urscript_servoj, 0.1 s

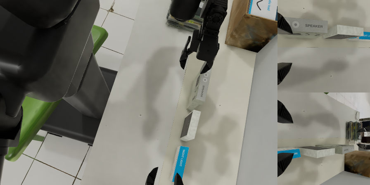R joints 96 -105 -66 -91 -50 -19 56, 394 -254 219, 1 82 -58, 100 -1 1, 59. L joints -42 45 -50 -125 -19 63 -87, 398 118 220, 0 -37 -93, -100 0 0, 58. Camera 297 -231 969, -8 27 -96, 96 28 0
servoj([1.6809, -1.8274, -1.1498, -1.5843, -0.8700, -0.3356, 0.9832]) # right
rq_move(96) # right
servoj([-0.7330, 0.7770, -0.8644, -2.1869, -0.3353, 1.1081, -1.5239]) # left
rq_move(97) # left

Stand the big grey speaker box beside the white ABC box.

rq_move(94) # right
servoj([-0.7475, 0.7987, -0.8814, -2.2134, -0.3094, 1.1256, -1.5009]) # left
rq_move(94) # left
